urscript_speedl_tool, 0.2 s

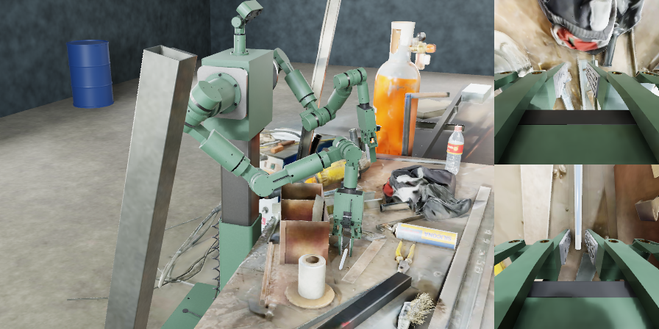R 331 876 1557, 0 100 0, -95 0 32, 26. L 503 701 2012, 20 98 3, 16 0 -99, 32. Base. Camera 892, 0 34 94, 100 0 0

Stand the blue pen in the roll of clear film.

speedl(in_tool([0.000, 0.000, 0.000, 0.00, 0.00, 0.00]), a=5) # right
rq_move(195) # right
speedl(in_tool([0.000, 0.000, 0.000, 0.00, 0.00, 0.00]), a=5) # left
rq_move(159) # left
set_base([0.000, 0.000, 0.00])
